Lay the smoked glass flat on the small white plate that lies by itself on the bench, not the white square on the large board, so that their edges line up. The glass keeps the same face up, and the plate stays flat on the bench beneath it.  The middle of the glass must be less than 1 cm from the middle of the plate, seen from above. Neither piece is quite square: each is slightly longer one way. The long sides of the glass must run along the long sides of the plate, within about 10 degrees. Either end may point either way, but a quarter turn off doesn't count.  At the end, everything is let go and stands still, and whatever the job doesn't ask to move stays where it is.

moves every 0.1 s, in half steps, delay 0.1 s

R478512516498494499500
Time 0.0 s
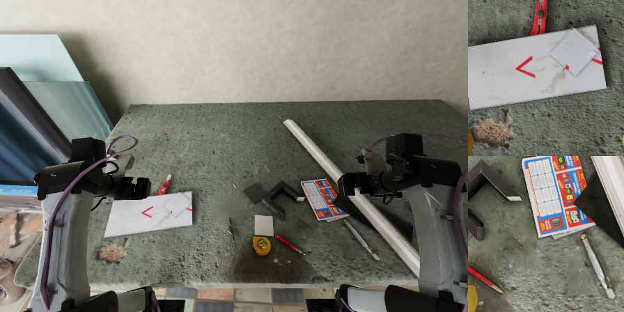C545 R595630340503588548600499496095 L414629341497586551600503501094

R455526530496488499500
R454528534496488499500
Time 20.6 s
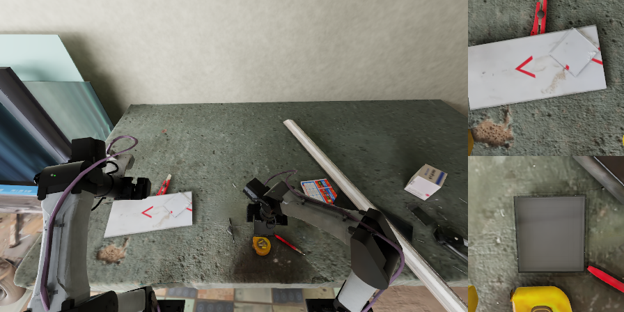C545 R527682342505596527600498491094 L414629341497586551600503501094

done
